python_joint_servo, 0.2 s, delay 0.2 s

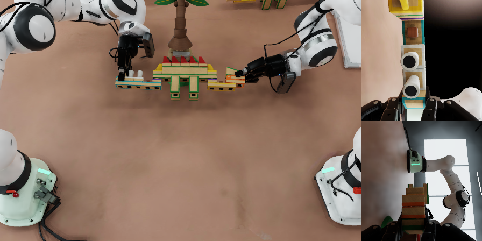R joints 3 38 7 -131 81 93 101, 338 -188 111, -31 95 1, -1 -2 100, 32. L joints -9 73 -29 -64 -11 53 54, 325 220 113, -100 9 -3, -3 1 100, 32. Camera -236 -6 1048, 40 2 -92, 0 -100 -2
right.servo_j([0.061, 0.668, 0.120, -2.294, 1.419, 1.621, 1.760])
right.gripper.move(0.032)
left.servo_j([-0.156, 1.270, -0.513, -1.111, -0.194, 0.933, 0.936])
left.gripper.move(0.032)

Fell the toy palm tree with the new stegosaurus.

right.servo_j([0.079, 0.668, 0.147, -2.286, 1.464, 1.653, 1.778])
right.gripper.move(0.000)
left.servo_j([-0.106, 1.267, -0.504, -1.145, -0.199, 0.926, 0.959])
left.gripper.move(0.000)
